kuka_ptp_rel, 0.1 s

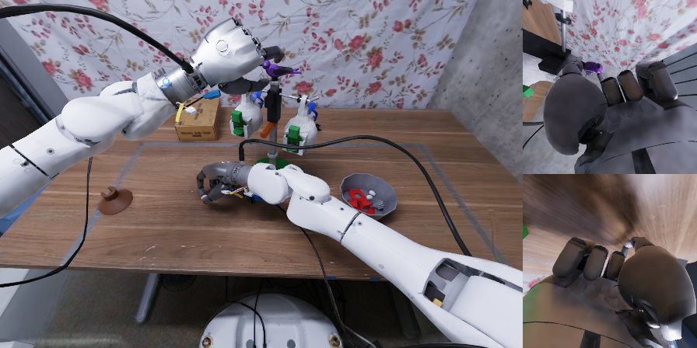R joints -31 -11 -51 -78 -42 -1 21, 511 202 20, -13 48 -87, -95 -31 -3, 10, tips -36 -151 231, -36 -169 231, -13 -138 139, 5 -143 129, 24 -148 124. L joints 26 49 39 -101 77 -12 34, 608 12 337, 77 -47 -43, 18 -49 85, 35, tips -59 145 226, -57 189 226, -25 148 130, -6 152 122, 13 163 111. Camera 111 24 538, 69 1 -73, 0 -100 -1

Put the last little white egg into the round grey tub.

R: PTP_REL {A1 -1.79, A2 -2.44, A3 1.03, A4 -5.04, A5 0.11, A6 -0.93, A7 1.81}
R: GRIP(1.2)
L: PTP_REL {A1 0.45, A2 0.40, A3 -0.21, A4 -0.75, A5 -0.14, A6 0.20, A7 -0.19}
L: GRIP(38.1)
